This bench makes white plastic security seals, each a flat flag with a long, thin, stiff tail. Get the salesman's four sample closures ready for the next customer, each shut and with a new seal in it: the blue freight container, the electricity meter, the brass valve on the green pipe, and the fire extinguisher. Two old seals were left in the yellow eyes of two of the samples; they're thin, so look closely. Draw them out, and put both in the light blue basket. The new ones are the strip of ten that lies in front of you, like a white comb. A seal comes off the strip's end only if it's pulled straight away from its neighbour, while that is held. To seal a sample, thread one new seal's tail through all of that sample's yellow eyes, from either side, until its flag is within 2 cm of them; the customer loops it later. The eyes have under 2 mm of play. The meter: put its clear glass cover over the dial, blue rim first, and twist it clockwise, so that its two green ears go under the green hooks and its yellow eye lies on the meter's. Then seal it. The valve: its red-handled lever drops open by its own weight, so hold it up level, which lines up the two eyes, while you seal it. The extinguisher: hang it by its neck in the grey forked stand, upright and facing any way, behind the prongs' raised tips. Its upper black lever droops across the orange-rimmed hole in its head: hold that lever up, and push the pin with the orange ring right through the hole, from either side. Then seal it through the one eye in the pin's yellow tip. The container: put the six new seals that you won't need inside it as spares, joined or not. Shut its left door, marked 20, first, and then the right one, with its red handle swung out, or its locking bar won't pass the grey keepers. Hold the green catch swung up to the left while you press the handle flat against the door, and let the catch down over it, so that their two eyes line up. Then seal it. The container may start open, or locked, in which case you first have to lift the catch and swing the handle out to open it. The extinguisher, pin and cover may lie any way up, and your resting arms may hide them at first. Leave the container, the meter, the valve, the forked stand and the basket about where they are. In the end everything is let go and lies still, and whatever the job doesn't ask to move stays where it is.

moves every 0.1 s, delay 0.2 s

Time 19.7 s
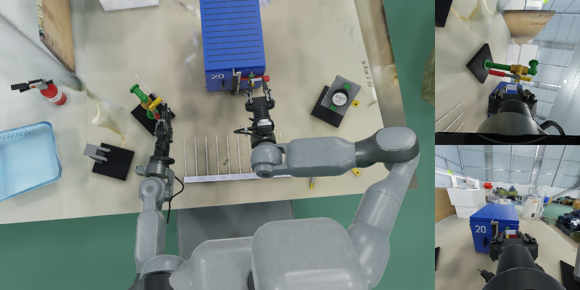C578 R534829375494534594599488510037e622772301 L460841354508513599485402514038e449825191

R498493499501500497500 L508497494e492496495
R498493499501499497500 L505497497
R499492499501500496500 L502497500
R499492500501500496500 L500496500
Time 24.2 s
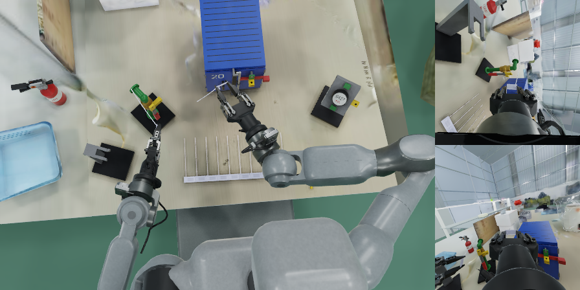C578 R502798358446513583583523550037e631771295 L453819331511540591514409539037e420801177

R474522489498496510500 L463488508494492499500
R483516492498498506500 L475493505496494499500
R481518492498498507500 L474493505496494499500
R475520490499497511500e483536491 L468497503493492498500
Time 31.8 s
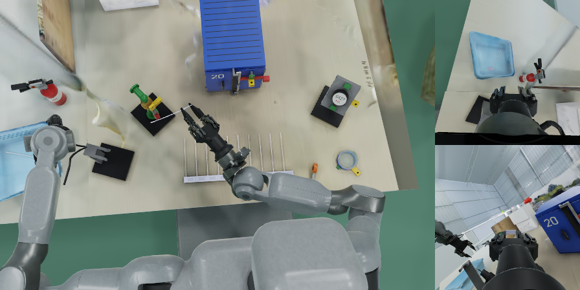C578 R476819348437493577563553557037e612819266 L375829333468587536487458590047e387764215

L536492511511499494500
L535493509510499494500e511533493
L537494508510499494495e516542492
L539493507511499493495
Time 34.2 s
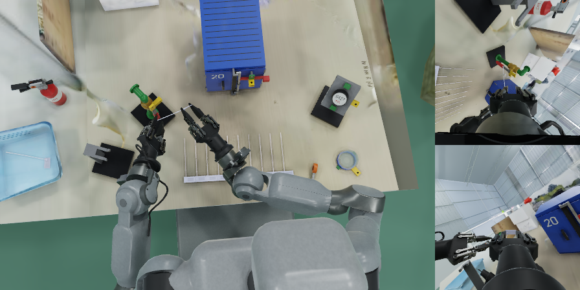C578 R476819348437493577563553557037e612819266 L459818337513548587447429547030e439821190

L514501498502500496500
L512500498502500497500
L510501498
L509500499501500498500
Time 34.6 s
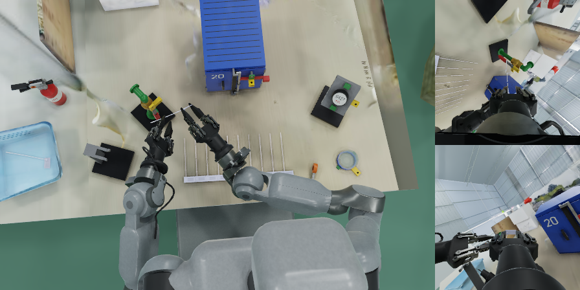C578 R476819348437493577563553557037e612819266 L464819337515545588444431545030e444822188

L508499499e510502497
L508500499501500497500
L508499499
L504501499
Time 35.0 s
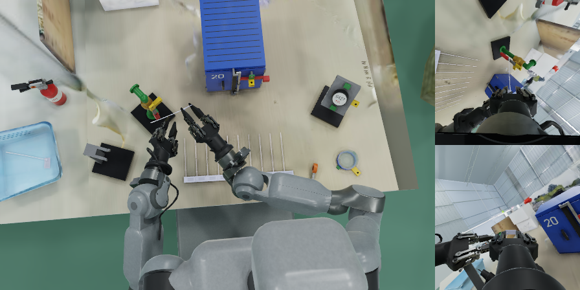C578 R476819348437493577563553557037e612819266 L467818337516543589442432544030e446822187

hold
hold
hold
L502505507500499499500
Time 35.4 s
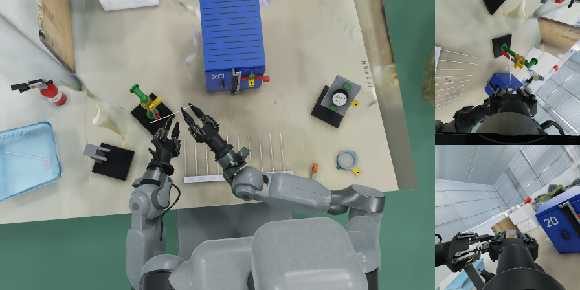C578 R476819348437493577563553557037e612819266 L468819337517543589441432544030e448823188

L503509513
L503510514499500498500
L501507509
L501505508
L502504508e493501508
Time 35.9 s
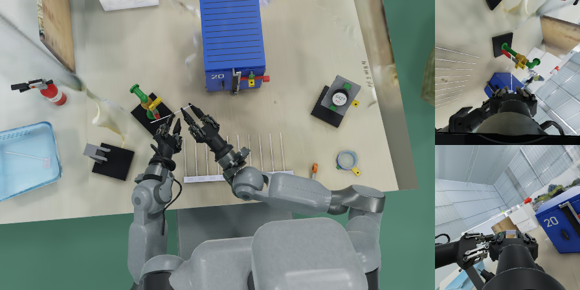C578 R476819348437493577563553557037e612819266 L469822341517543588440434544030e448825191

L502504508e492500508
L501503505
L501503505
L500503506
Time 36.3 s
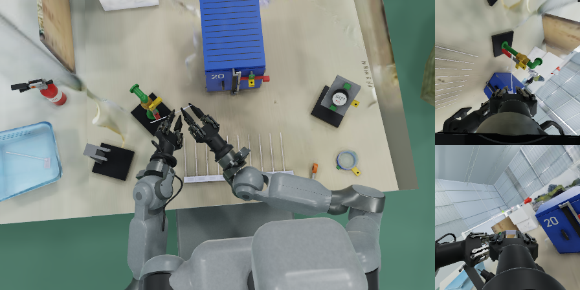C578 R476819348437493577563553557037e612819266 L470823344517543588440434544030e447825194

L500504507
L500502506
L500501503500500500494
L500500501500500500494
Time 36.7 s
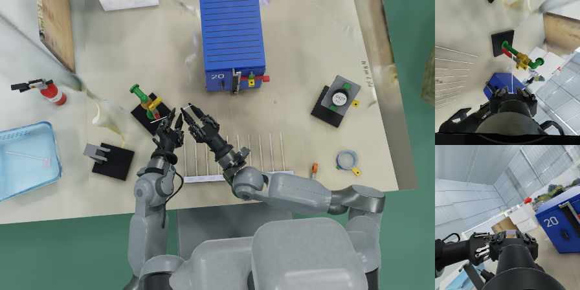C578 R476819348437493577563553557037e612819266 L470824346517543588440434544030e447825195

L500500501500500500488
L500500501500500500488
L499500501500500500488
L499500500500500500490
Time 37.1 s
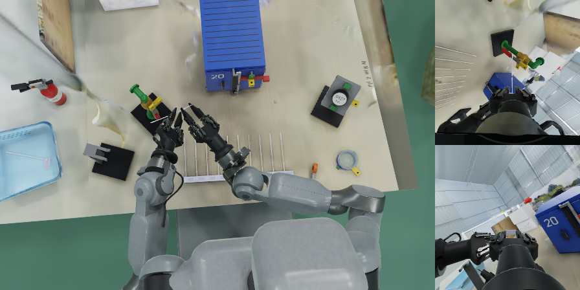C578 R476819348437493577563553557037e612819266 L470824346518543588440434544018e447826196

L499500500500500500492
L499500500500500500494
L499500500500500500495
hold
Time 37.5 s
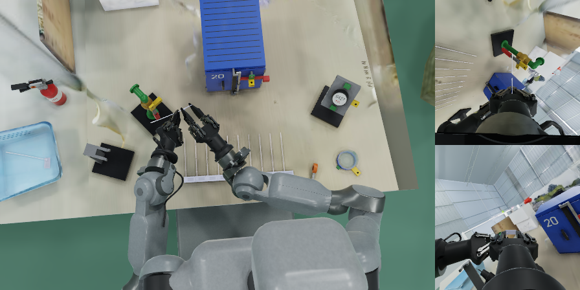C578 R476819348437493577563553557037e612819266 L470824346517543589440434544002e447826196

hold
hold
hold
L501500500500500500504
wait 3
R500500500500500500516 L500500500500500500506
R500500500500500500516
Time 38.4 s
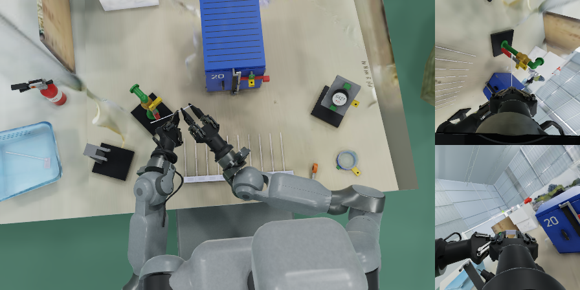C578 R476819348437493577563553557037e612819266 L470824346517543589440434544001e447826196

R500500500500500500512
hold
hold
hold
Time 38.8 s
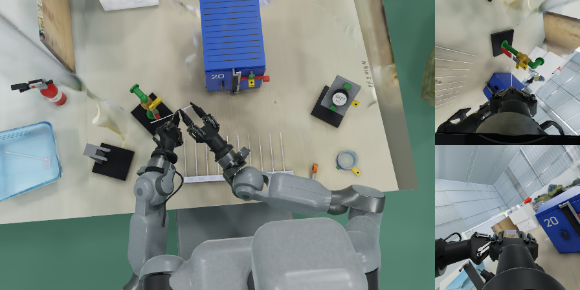C578 R476819348437493577563553557052e613818265 L470824346518543588440434544001e447826196

hold
R509501488
R518502477
R526509478494500498500
R531513487490502497500
R531509496489503497505 L486497497498500502500
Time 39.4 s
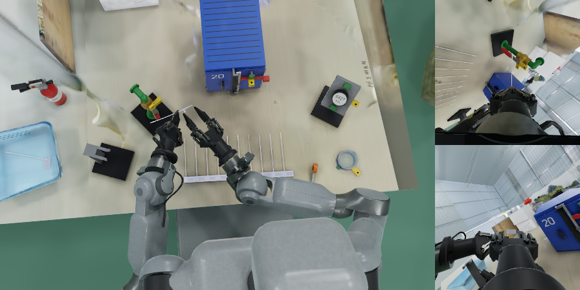C578 R482820342437496577564554555052e618817263 L470824346518543588440434544001e446825196

R528510500488503496505 L471494494497499504500
R527508503488503496500 L462490493497498505500
R516503502494501498500 L478494495
R518503502495502498500 L477494496499499502500
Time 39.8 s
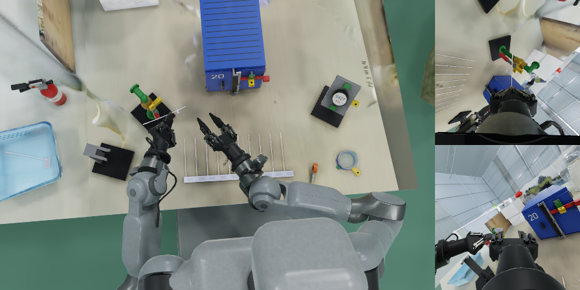C578 R493825342441513579569559542056e626813260 L461823344515547587442433547001e442824196

R524508501491503497500 L472494493497500503500
R529507501489504496500 L462492493497499505500
R519503501494503498500 L477494496498499503500e499500502
R520502500495503498500 L477496496498500503500e501502504
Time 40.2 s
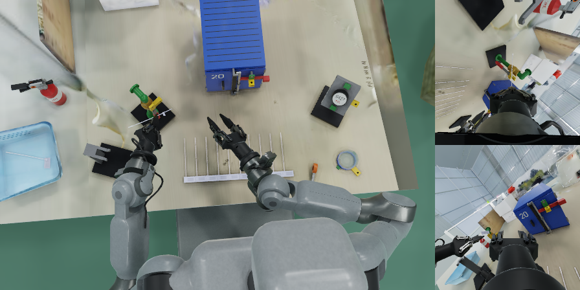C578 R502828342445525580573561531056e632809259 L449821341512552585445432549001e436821195

R527508499491504496500e515485502 L470494496498501503500
R533507499490505495500e518482503 L460493496497500505500
R534504500491505495506 L460498496496499505500
R534505499491505495506 L461501497495499504500e493500510
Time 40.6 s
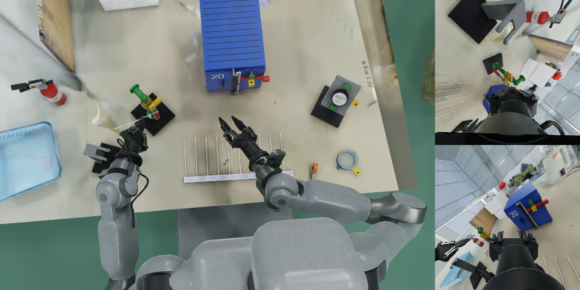C578 R511831342451536579577561520056e637805259 L439819339511555583448432552001e433820197

R535505500491505494500 L462503496494499504500e496502512
R536505499491506494500 L461502497495497504500
R537504500491506495500 L461504496495497504500
R536505498491506495500 L461505495494497504500
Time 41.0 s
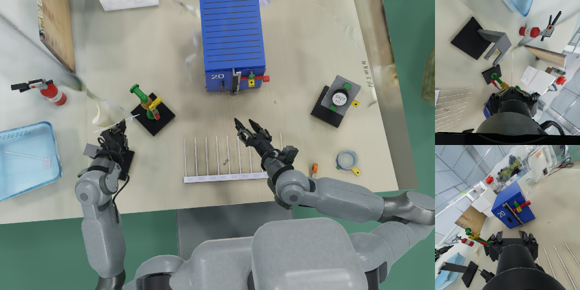C578 R525834341460551576583556505061e642799259 L425820337507562578452434557001e429818199

R523501501496504496500 L476503497496498502500
R522501499496503496500e509486502 L477502497496498502500
R530505497492505496500e512482502 L471505495495498503500
R538505498491506494500 L461505495494497504500
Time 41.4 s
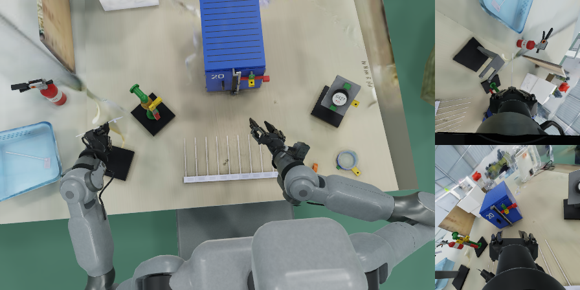C578 R536837340468561573586551494061e647793258 L414823335502568574453436560001e423815201

R524501501496504496500 L476504497496498502500
R523501500496504497505 L476503497497498502500
R529506495492505497505 L470505495495498503500
R537505496491507495500 L461506494493496504500
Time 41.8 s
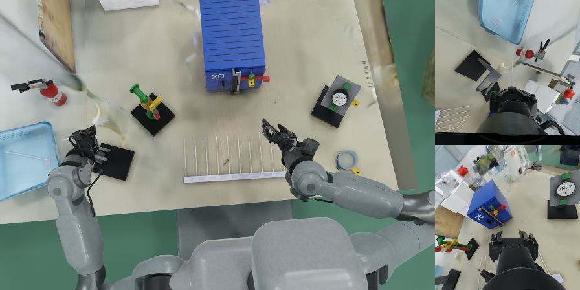C578 R547839339477570568588545483062e650788258 L403824334498572569453438563001e418811202

R524501499495504496500 L476503497496497503500
R522501498496504498500e508484499 L477504496496498502500
R529506493493506498500 L470506494495498503500e483483499
R537506493491507496500 L461506494494496504500e480479500
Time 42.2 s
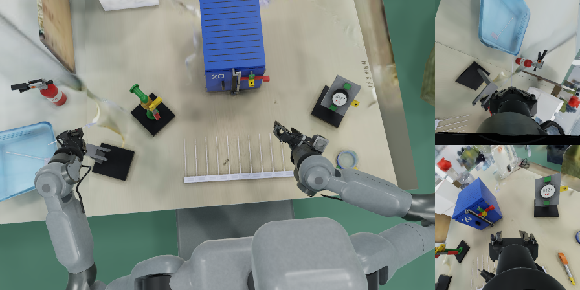C578 R560842337486578560588539471065e654782257 L390826331492577563454441566001e412806203

R538506491491507496505 L462509492493496503500
R537505491492508498505 L464511492493496503500
R537506489492508498500 L464510493493496503500
R536506485492508499500e513470488 L465510493493496502500
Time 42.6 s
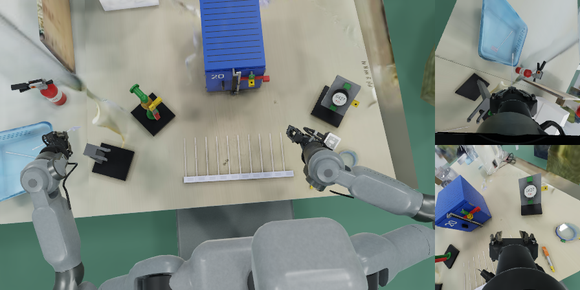C578 R572844333493585552586532459069e657775254 L377829329485582556453444569001e407801204

R535506481491509500500e513466486 L465510492493495502500
R536506481492509500500 L465511491493495502500e486481505
R523503490496505500500 L479507495496497501500e489485501
R524504488495505500506 L479508494496496501500
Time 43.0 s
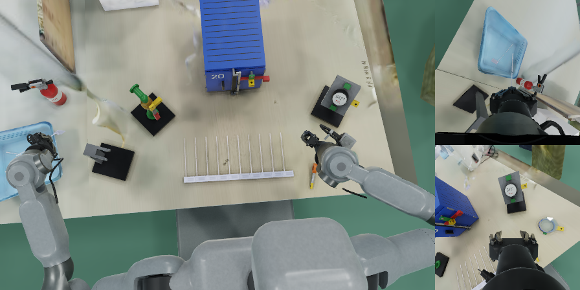C578 R584847325498591541580527446070e662765249 L363833326480586547451450571001e402795206

R528506483492507501506 L475513491494495500500
R536506481491509500505 L467513491493494500500
R537506483490508498505 L468516489493492499500
R538506485489508497505 L470521487493490497500
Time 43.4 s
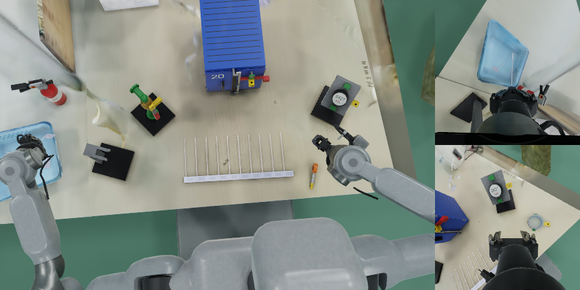C578 R595850318500595530573520435075e664755244 L352837322477589538446456571001e398790209

R534505489491507497500 L474521488493491497500
R534504492491506497505 L477521490494492497500
R536505491489506496500 L480524490495492497500
R534504495490506496500 L483524490495493497500
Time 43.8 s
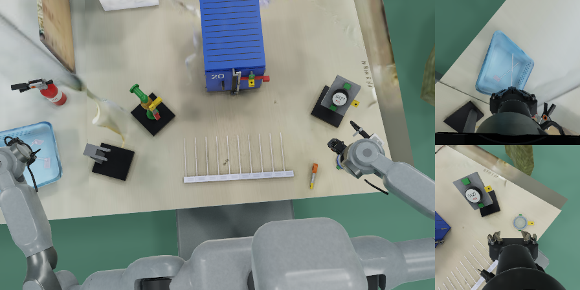C578 R607852313505598517568509428080e665751242 L343845319476593528437463568001e396788213

R516502499495503498500 L488526494497495498500
R504501501 L493528497498497499500
L497527497498498499500
L498515499
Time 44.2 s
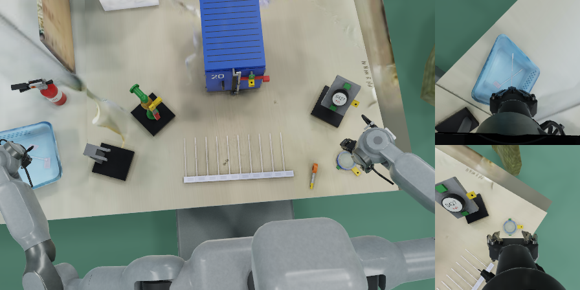C578 R615853311510599508565500424082e665751242 L338855316477595522431468565001e396788217

L499511500
L500512501
L501515500
L500512500
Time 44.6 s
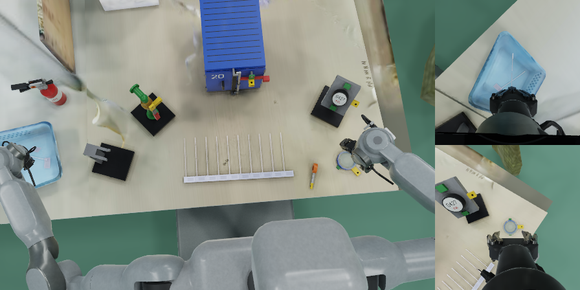C578 R615853311510599508565500424082e665752242 L337860316477595521430469565001e397790219

L500509500
L500508501
L500508501
L501509500
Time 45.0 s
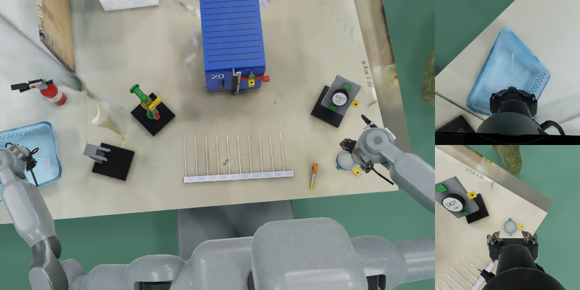C578 R615853311510599508565500424082e665751242 L337864315477595521430469565001e398792219

L501507500
L501505500
L500503500
hold
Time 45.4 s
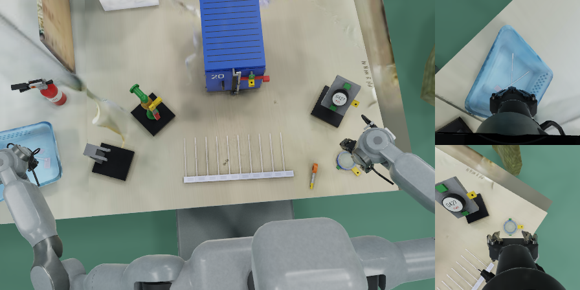C578 R615853311510599508565500424082e665751242 L337866315477595521430469565001e399793220

hold
hold
L500501501500500500519
L500500501500500500519
L500500500500500500515
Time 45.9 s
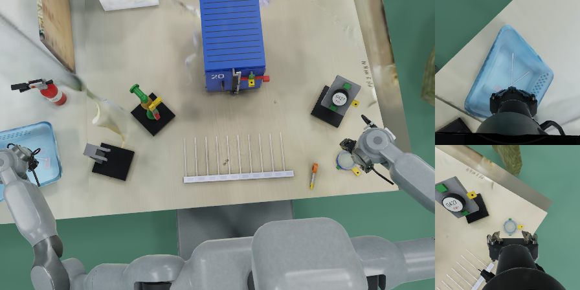C578 R615853311510599508565500424082e665751242 L337867316478595521430469565005e399793220

L501500500500500500505
hold
hold
hold
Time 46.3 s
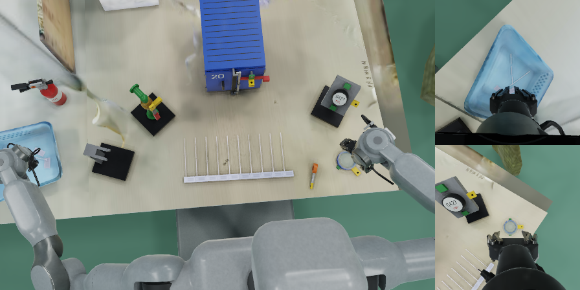C578 R615853311510599508565500424082e665752242 L337867316477595521430469565019e399793220

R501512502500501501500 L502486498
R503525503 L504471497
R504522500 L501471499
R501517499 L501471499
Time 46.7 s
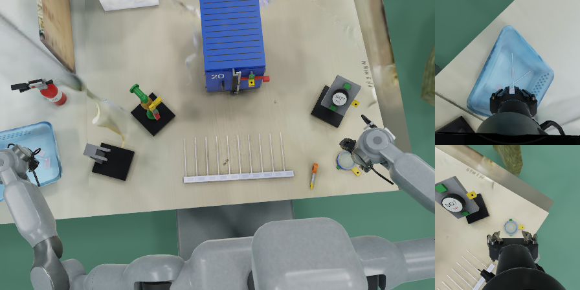C578 R616858312509599508564501423082e665753242 L338860315478595521430469564020e398791218

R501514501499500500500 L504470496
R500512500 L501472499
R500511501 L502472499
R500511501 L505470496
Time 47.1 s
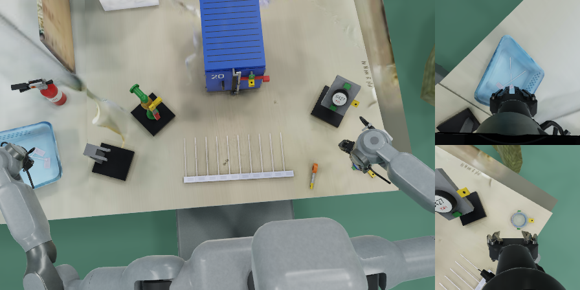C578 R617863312509599507564500423082e665755243 L339851314477595521430469564020e396787216

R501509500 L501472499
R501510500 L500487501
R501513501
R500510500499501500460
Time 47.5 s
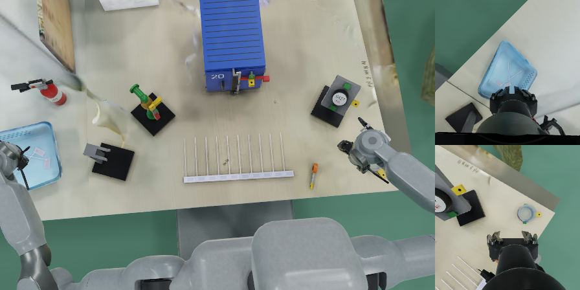C578 R617867313509599508564500423082e664757244 L340842313477595521430469564020e394784214

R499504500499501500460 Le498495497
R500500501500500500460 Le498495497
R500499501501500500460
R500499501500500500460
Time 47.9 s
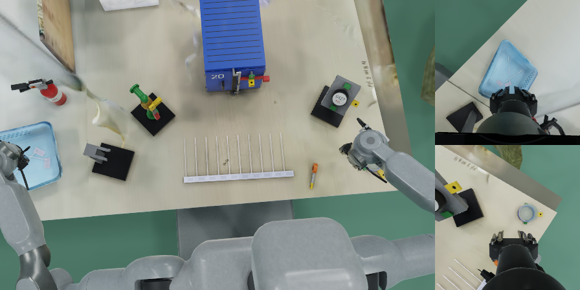C578 R617869313509599507564499423042e664758245 L340842313478595521430469564020e394783214

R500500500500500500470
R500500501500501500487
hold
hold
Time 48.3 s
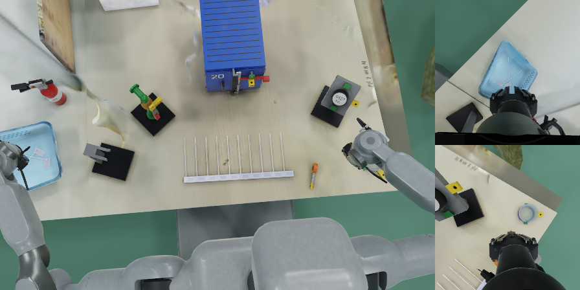C578 R617869313509599507564499423000e664758245 L340842313478595521430469565020e394783214

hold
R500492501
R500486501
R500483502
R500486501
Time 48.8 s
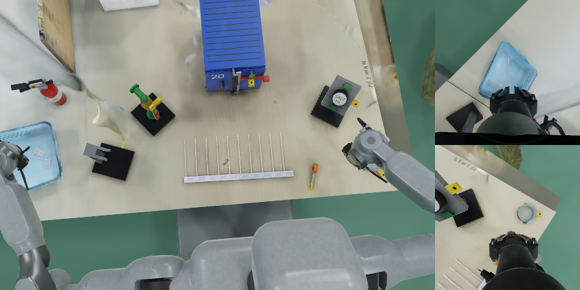C578 R617867313509599506563499423000e664758245 L340842313478595521430469565020e394783214

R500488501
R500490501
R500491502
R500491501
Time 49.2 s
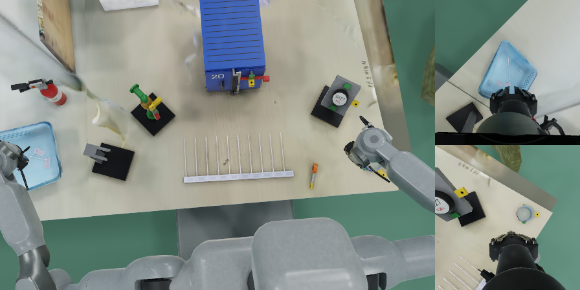C578 R617862313509599507563499423000e664756244 L340842313478595521430469565020e394783214

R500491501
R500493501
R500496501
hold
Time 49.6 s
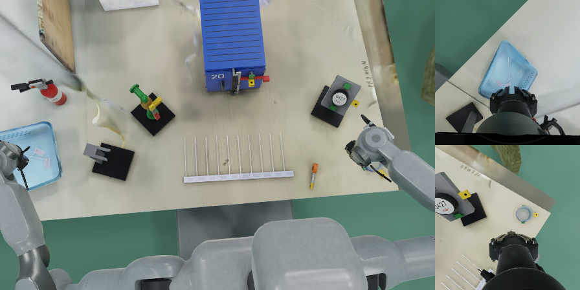C578 R617859313509599507563499423000e665754243 L340842313478595521430469565020e394783214

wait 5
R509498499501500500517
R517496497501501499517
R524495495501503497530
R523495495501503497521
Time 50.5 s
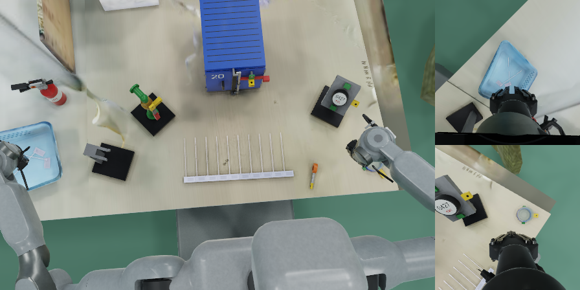C578 R620858313509599508563500423012e665751241 L340842313478595521430469565020e394783214

R523495495501503498530
R523495495501502498521
R522495495501502497530
R519496495501502498520
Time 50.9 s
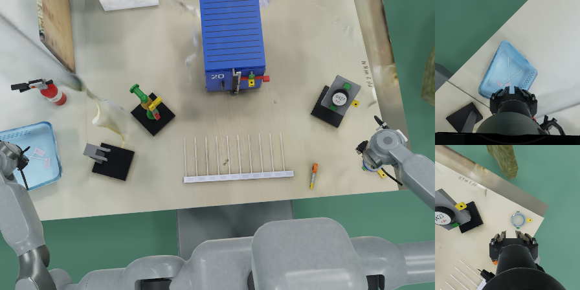C578 R628856312512599510561500421046e666744238 L340842313478595521430469565020e394783214

R514498496501502498513
R510499496
R507500497500501499518
R507499498500501500517
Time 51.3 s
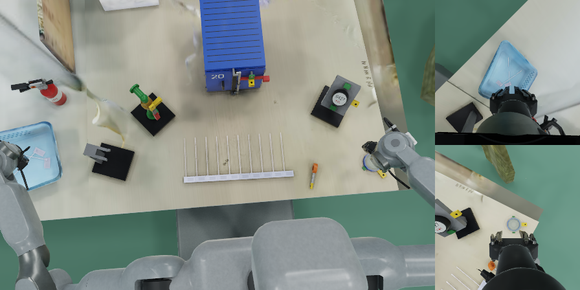C578 R633854311515598511559500419066e666739235 L340842313478595521430469565020e394783214

R508499497500501499512
R510499498
R509499498
R508500498
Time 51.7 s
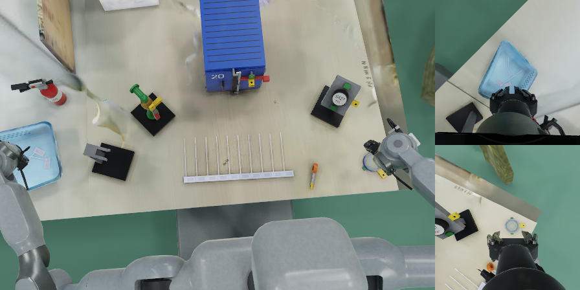C578 R636853310516598511558500419082e665737234 L340842313478595521430469565020e394783214

R505500498e500502496
R502501499e501504497
hold
hold
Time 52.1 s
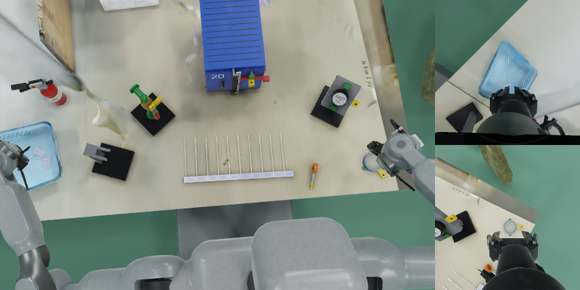C578 R638853309516598511558499418082e665737233 L340842313478595521430469565020e394783214

hold
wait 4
R503514501
R506527502
R504529499
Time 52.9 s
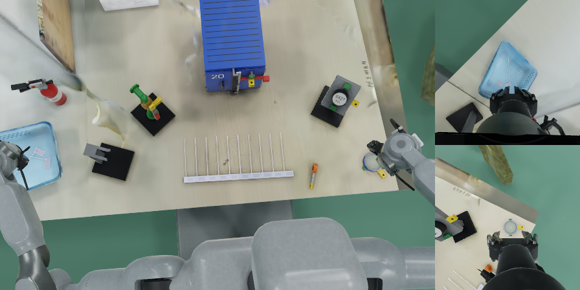C578 R638855311517598512558500419082e666738233 L340842313478595521430469565020e394783214

R502522499
R501517500
R502515500
R502515500
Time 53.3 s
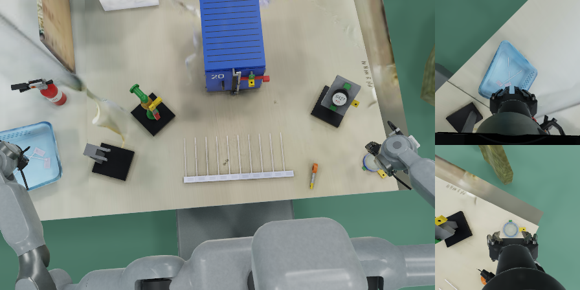C578 R640864311516598511558500419082e666742236 L340842313478595521430469565020e394783214

R502515501
R501510500500500500460
R500504500500500500460
R500501500500500500460
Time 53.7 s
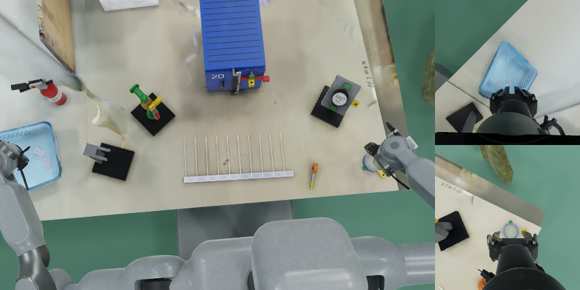C578 R641869311516598511558499419073e666744237 L340842313478595521430469565020e394783214

R499500500501500500460
R500500500501500500460
R500501499500500500460
R499481499
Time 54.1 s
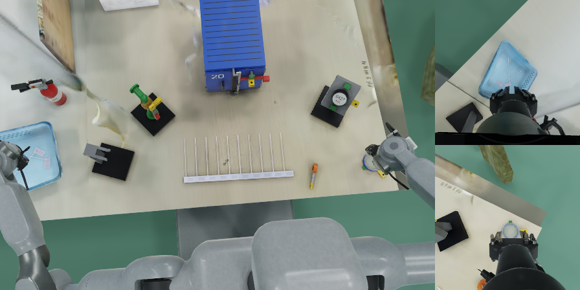C578 R641869311517598512558500419066e666744237 L340842313478595521430469565020e394783214

R499461499
R501467505
R503486505
R500498500
